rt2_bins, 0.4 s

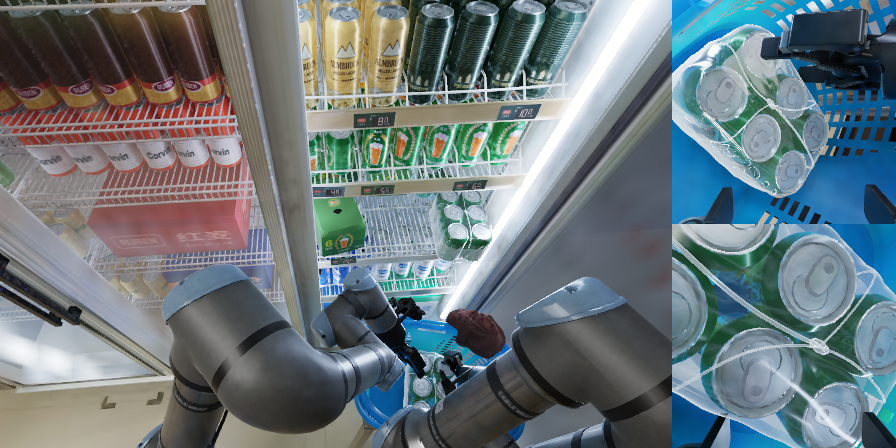R 327 -336 -192, 30 13 -94, 86 39 33, 87. L 323 -202 -91, -48 -48 -74, -60 -44 67, 87. Camera 73 2 890, 60 0 -80, -1 -100 0

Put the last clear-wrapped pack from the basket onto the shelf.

0 125 130 124 139 114 155 0 123 131 118 128 127 128 0
